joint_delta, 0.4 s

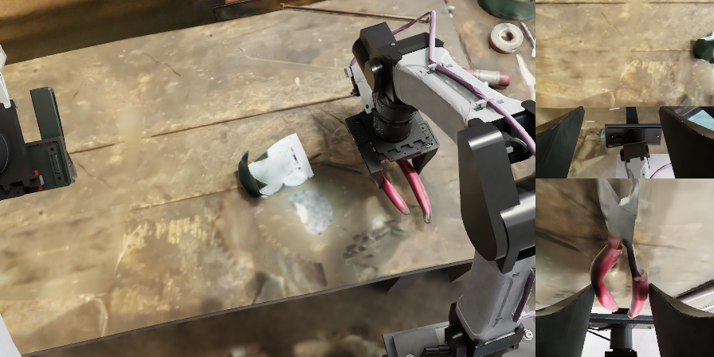R joints 7 109 74 -61 0 -1, 281 -195 33, -9 -2 -100, 15 -99 1, 63. L joints 11 85 111 -87 6 10, 273 274 307, 48 -1 -88, -1 -100 0, 87. Camera 3 10 856, 36 0 -93, -18 -98 -7

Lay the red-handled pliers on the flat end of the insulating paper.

R594572709415493566458
